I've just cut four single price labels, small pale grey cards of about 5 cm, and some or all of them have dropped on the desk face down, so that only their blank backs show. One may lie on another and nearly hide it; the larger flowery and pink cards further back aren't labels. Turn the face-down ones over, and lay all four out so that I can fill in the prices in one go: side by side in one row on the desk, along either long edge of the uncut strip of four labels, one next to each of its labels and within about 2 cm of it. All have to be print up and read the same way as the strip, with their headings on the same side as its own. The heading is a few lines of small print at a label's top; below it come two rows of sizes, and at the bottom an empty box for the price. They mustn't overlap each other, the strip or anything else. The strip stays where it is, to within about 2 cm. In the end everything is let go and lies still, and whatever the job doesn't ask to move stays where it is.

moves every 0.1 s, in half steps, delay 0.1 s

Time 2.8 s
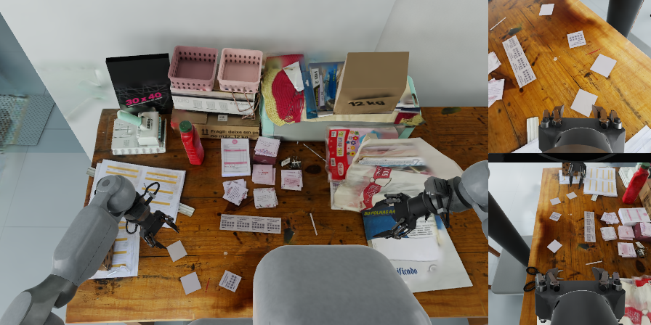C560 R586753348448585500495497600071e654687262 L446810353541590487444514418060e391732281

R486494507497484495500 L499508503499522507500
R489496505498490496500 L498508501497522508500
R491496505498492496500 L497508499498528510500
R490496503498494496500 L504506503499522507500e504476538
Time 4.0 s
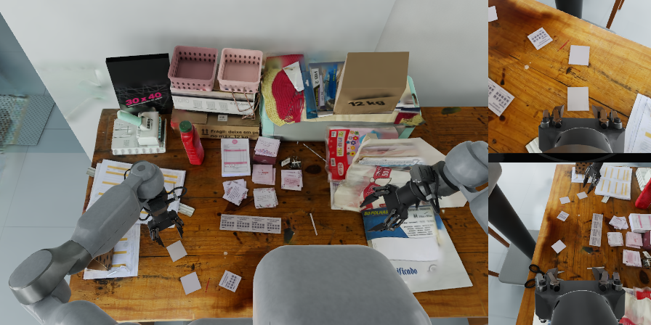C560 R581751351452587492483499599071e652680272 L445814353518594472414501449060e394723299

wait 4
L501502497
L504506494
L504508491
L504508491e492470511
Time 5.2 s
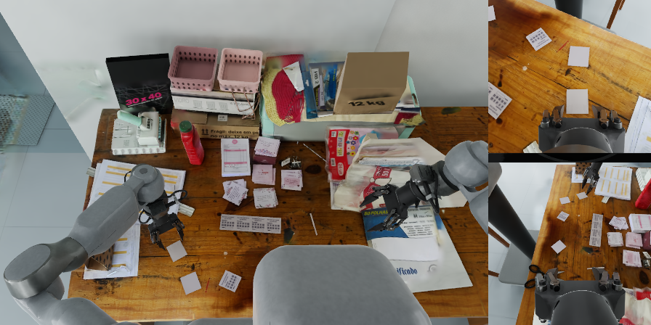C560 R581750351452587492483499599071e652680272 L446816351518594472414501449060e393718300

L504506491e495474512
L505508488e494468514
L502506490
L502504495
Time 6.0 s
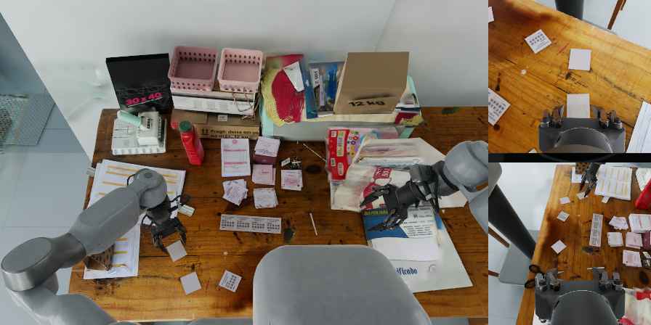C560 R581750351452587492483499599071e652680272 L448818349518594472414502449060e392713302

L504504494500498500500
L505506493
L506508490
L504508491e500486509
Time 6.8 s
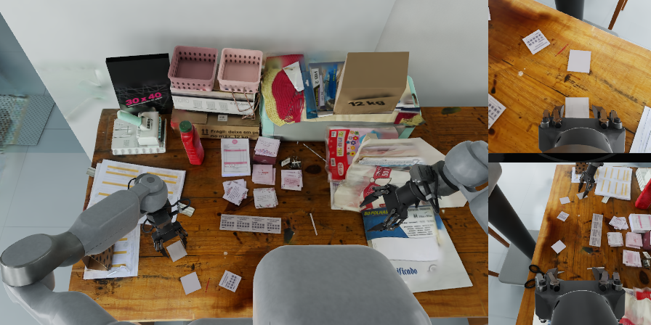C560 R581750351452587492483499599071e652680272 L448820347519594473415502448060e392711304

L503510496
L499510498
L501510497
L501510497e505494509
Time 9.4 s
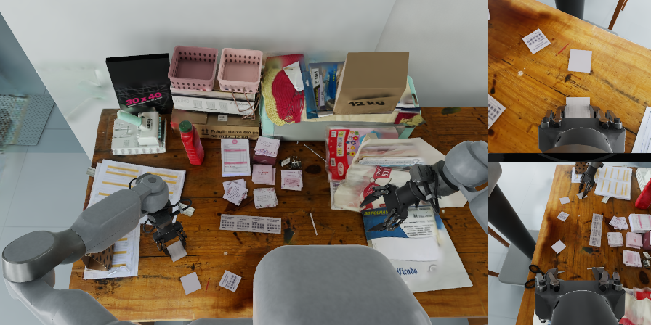C560 R581750351452587492483499599071e652680272 L449820347518594472414501448048e392709304

R479506502496502522500 L505468502495478473500
R476514501495506525500 L502468504494474471500
R470516498495506525500 L505466504494474471500
R462520497494504523500 L516456505492474471500
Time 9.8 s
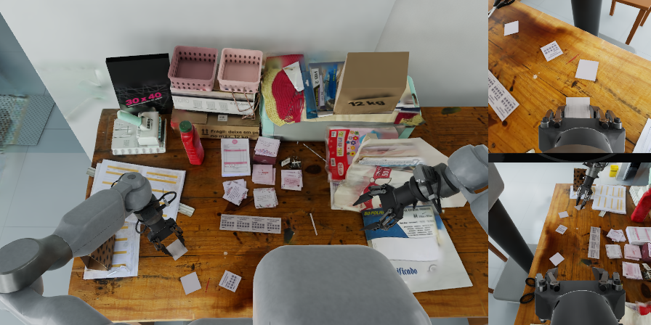C560 R575751351439579492485498599071e652681273 L451813346538588473424513436048e387707299

R454522499494504523500 L518452504490474471500
R444526500493504526500 L528446506490476471500
R436528499493504526500 L534442505489476470500
R464522496495502512500 L518464504495488482500e493510481
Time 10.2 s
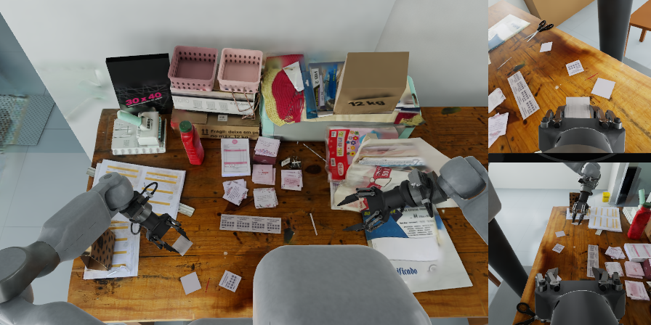C560 R564753352424565492488498599071e652682275 L457803347562575476442523422048e384706294

R461520495495500512500 L520466503494488483500e495514482
R442518500496502522500 L539450505489482474500
R459520494496500513500 L522468504492488484500
R461524493495502512500 L521470503492488484500
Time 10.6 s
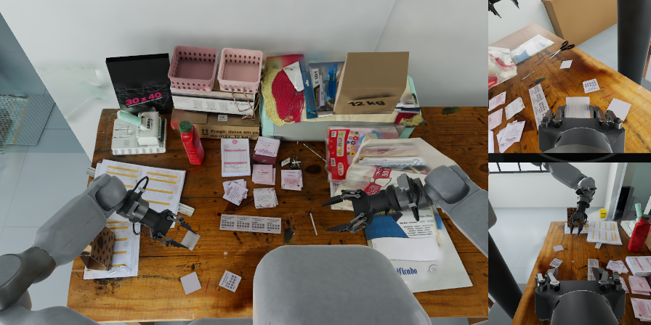C560 R554756353417555492490499599071e651682280 L464794348575563479454526415048e383707291

R442516500495504521500 L539452505486484473500
R460520491494500514500e489496535 L524468503491488482500
R459522494496500513500e486498539 L524470503492490484500e500520487
R444516504497502520500 L541452506488484472500e500524482
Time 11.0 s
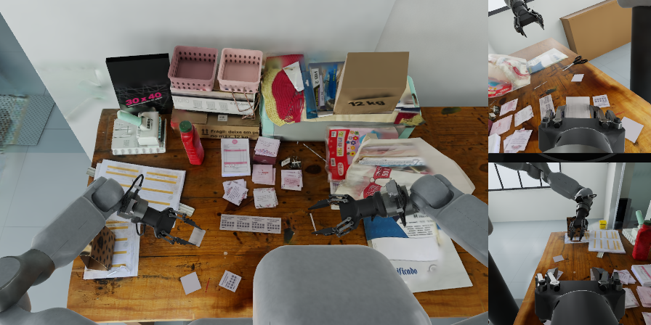C560 R545759353411545492492501600071e649682286 L470787349584551482466525409048e383708290

R457518495496500513500 L530468501493490481500
R458522492495500512500 L529472499491492482500
R443516502495504521500 L543452505486486473500
R457516495496500513500 L530470502491492482500
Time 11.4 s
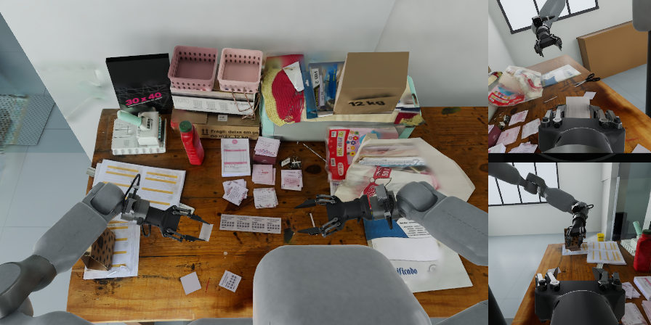C560 R535761354406533494494501600071e646684294 L477778350593534487479522405048e383712287

R456518493496500513500 L532468502490494480500e507526492
R441510503497504521500 L546450506485488472500e508534489
R456516493496500513500 L530472501488492481500
R453516492496500513500 L531470500490494480500
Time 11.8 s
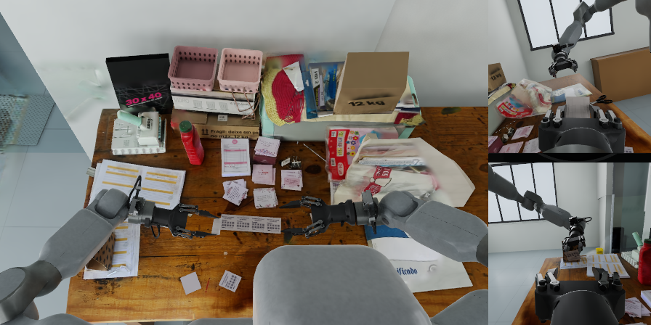C560 R525763354402521495495503600071e642688302 L485771351598518492489516402048e384716286

R445506503497502520500e479552524 L539456505487492475500
R453510492496500513500e485552514 L531470500490494480500
R464506496497502515500 L525474501490494480500e511530490
R466502499497502517500 L524470503489494479500e512536487
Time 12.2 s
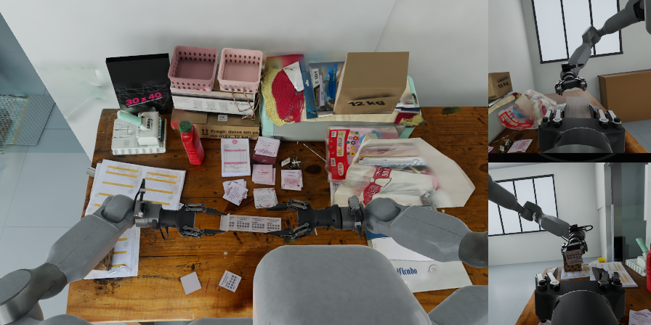C560 R516764354401510496496505600071e638696306 L491764352600503496496509400048e385719286

R466506495497500515500 L525476501489496479500
R478504496498500510500e494540496 L513484500494496488500
R483502497e502534486 L511488499494496488500
R487498500 L510482502493496481500
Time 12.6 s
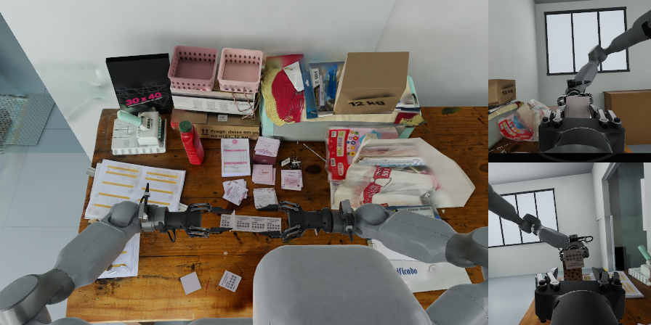C560 R511764354400501496496505600071e635703308 L495760352600491500500502400048e388725285

R488496499 L511488499493498481500e517536489
R487496497 L507492501494498488500e515534486
R490496498e503520487 L504492503495496491500
R487492497e505522484 L505486502491496482500
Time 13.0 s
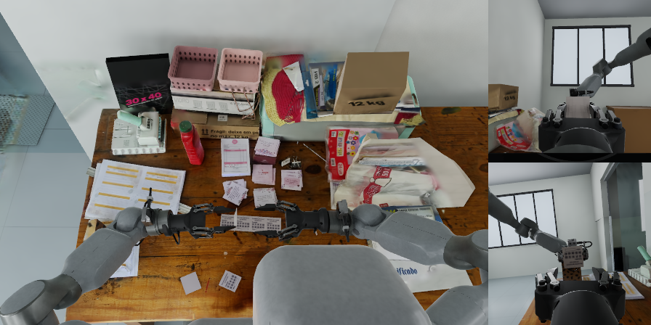C560 R508764354400501497497506600071e635705307 L497758352598480503503497400048e390730283

R489488497 L510482502485496470500
R494494496 L508494498490498480500
Le508518489
L495498503e503508492
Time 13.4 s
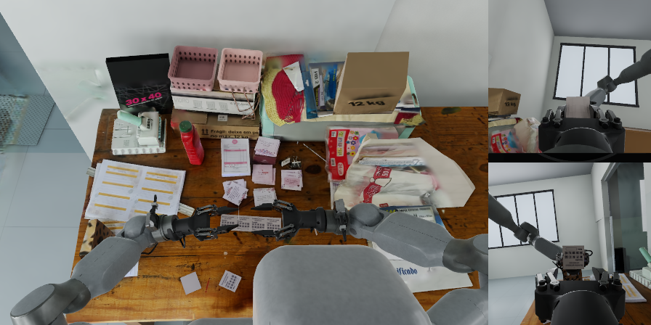C560 R506762354400501497497506600071e636707306 L499755352594468507504489401048e393735282

hold
hold
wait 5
R479500499
R458500497
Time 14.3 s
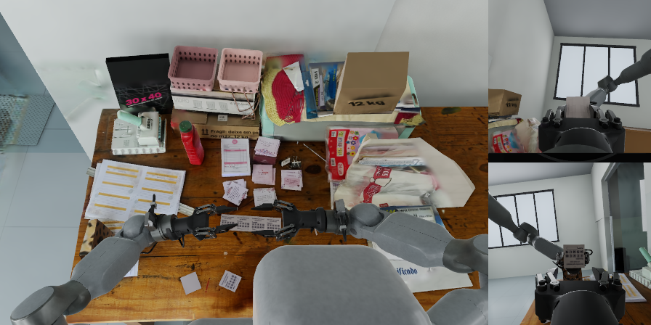C560 R506762354400501497497505600071e636707306 L498755353594467507504489401048e393736281

R451500491
R457500491e484526508
R469500496e489526501 Le506512490
R476498497 Le507514487
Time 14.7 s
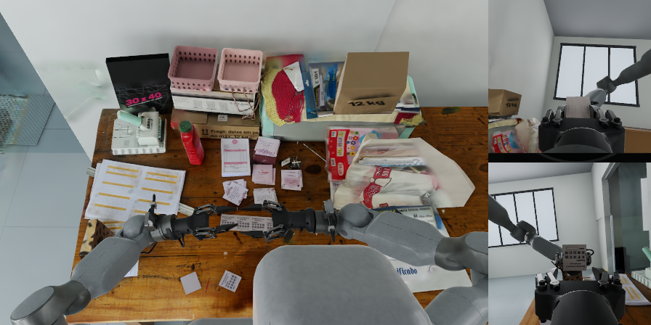C560 R499763353400501497497505600071e633710308 L498755353594468507504489401048e394736281

R486498498499498503472
R494500496498498501472
R498500501500500500480
R498500501500500500495
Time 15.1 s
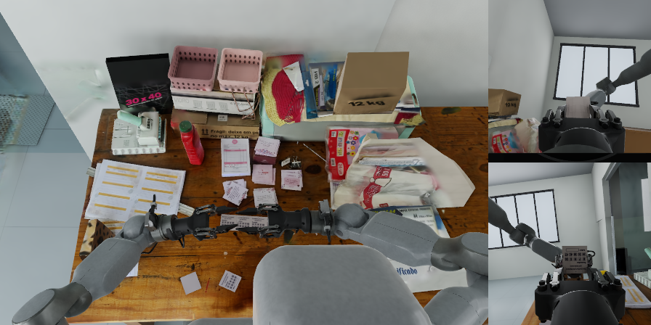C560 R496763353400500496496506600048e632712308 L498755352594467507504489401048e394737280

R498500501500500500495
R500500500500500500495
R500500500500500500505 L500500500500500500514
L500500500500500500514
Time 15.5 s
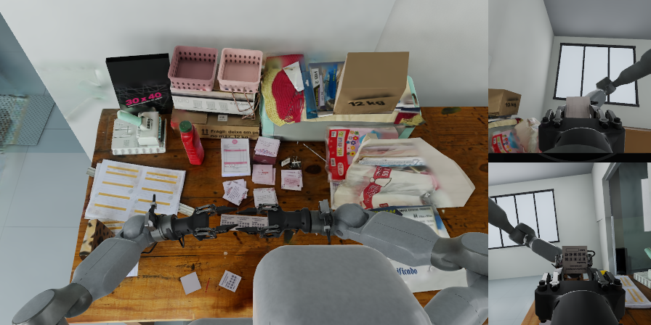C560 R496763353400500496496506600048e632712308 L498755353594467507504489401050e394737280

L500500500500500500511
hold
hold
hold
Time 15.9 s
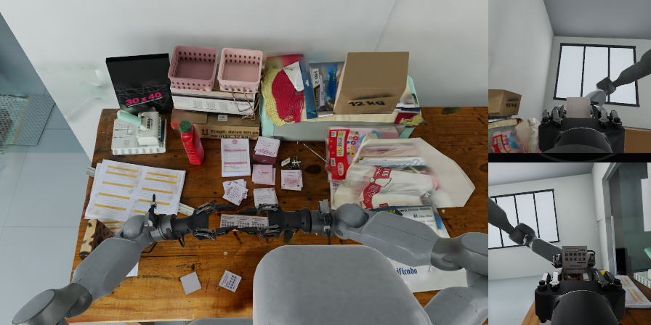C560 R496763353400500496496506600048e632712308 L498755353594467507504490401062e394737280

hold
R513500500 L486500498
R527500500 L472500498
R536504504511490490500 L465504498509506513500
R536508509521482480500e508484498 L468506494517514525500
R540508520527480477500e505482504 L460508491522518529500e484472513
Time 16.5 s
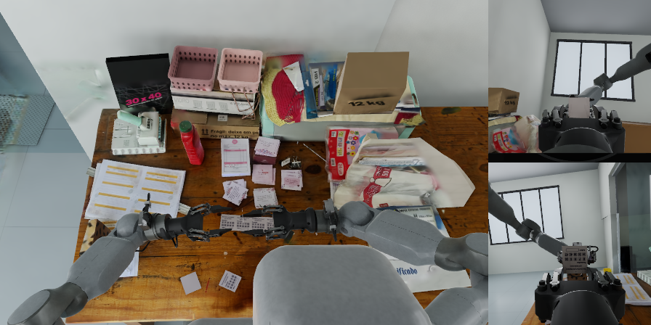C560 R501764351401505490490502599048e633710308 L493756351596473502501493400062e392735280

R544510520526480480500 L456516484522518529500e487474509
R547528521525480478500 L450528481521516528500
R547538521523480479500 L447536475520516526500
R532528515515488486500 L464528482514510518500
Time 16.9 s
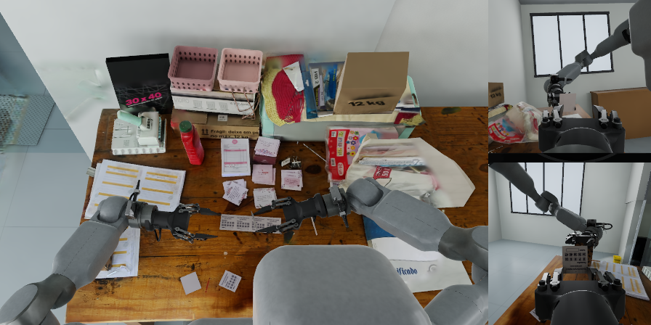C560 R510769354406523477474487596048e633707310 L484761347599494487487507401062e389730281

R527536513515488486500 L468532481511510517500
R532550510519482484500 L464544469515514521500
R528544515515486486500e486512512 L465538475514510520500
R524544512515488486500e487514509 L469540475514512518500
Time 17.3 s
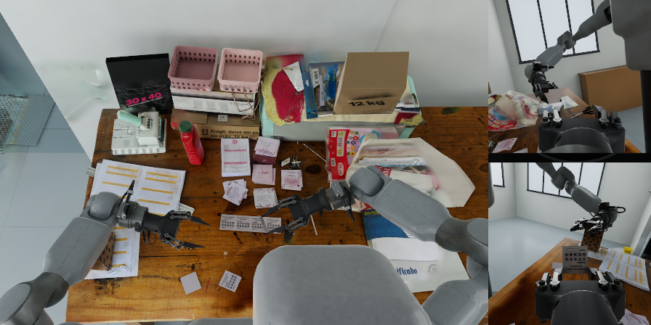C560 R517777356412537470461480590048e631706313 L477770342597510479478514404062e387726281

R522552509519484484500 L470548468515516521500
R519544506513486486500 L474540475512512519500
R515540508517484485500 L474540475514512520500
R521552510521480480500 L474552471520516526500
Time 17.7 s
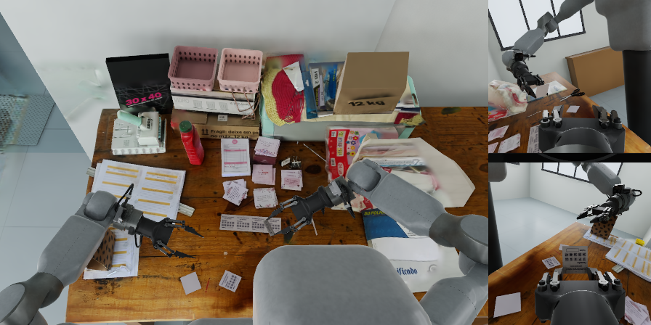C560 R522787357420550466450475583048e628707316 L471779337592526472467519408062e386724280

R509530509514486488500e486510512 L484530481513510516500
R506528508514486488500e487510509 L489524483513512516500e491478505
R512542505520482481500 L482544478517516525500e489474505
R509544504525478478500 L482544478519520528500
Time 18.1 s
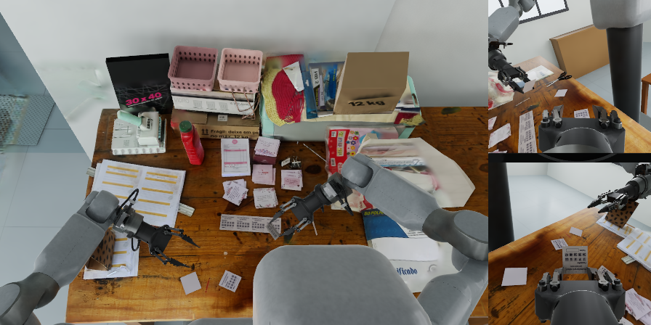C560 R526796358431563464437472572048e625707318 L466788333584544468455523414062e384721280

R505538504525476478500 L487540480519520528500
R502534504523476479500 L492534484521518528500
R501530502523476479500 L492532484521520528500
R500526500525474478500 L495528487521520528500
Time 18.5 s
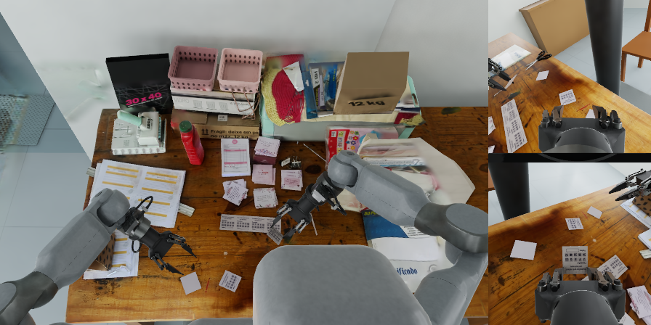C560 R528805360449579467422473556048e621706322 L462798329567566466439523424062e383718280

R500524500525474478500 L497524490521520528500
R496522500523476479500e480498514 L499522489521520528500e497484511
R497520499523476479500e480500514 L500520491520520526500e498484514
R494518496523476479500 L499518489518520527500
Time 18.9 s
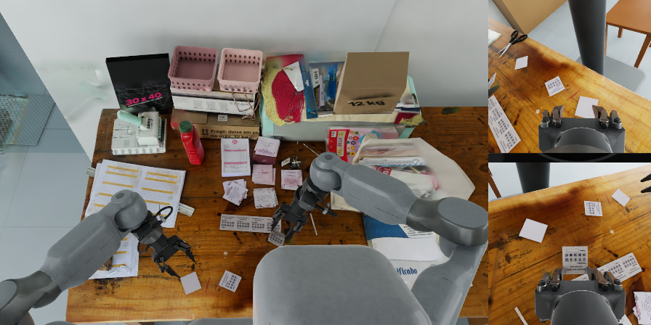C560 R530811361468592475410479537048e618704325 L460805328547583470425519437062e382716281

R495516496522474477500 L501518493519520528500
R494514496522474477500 L504514491521520528500
R495512498521476480500 L505512493517518525500
R493506495514484488500 L507506492510514515500
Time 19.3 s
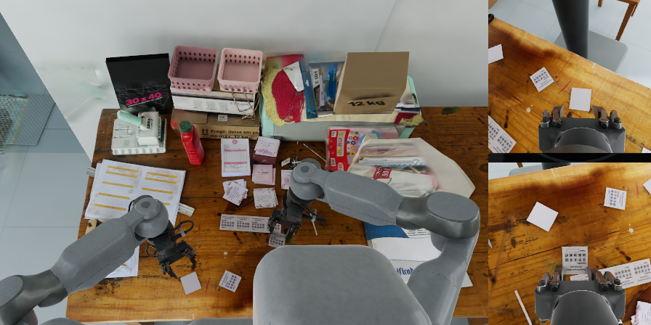C560 R531815361487598487402490518048e613703329 L458809328524595478415510449062e383717284

R496504497512486489500 L506504495509512513500e505490522
R501506502517484485500 L496508497512512519500e505486527
R496506497515484486500 L504506495513512516500
R493508495509488491500 L504506494506508508500
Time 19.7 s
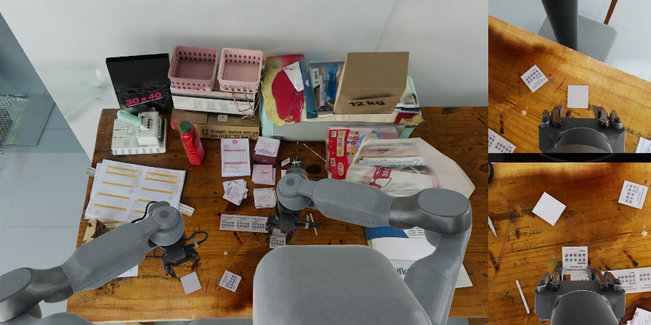C560 R531816362498600497400498507048e610702331 L458811328511598485410503456062e385716288

R496508497504494495500 L502508495
R497506499 L499508498
L501504497e499486512
Le499486512
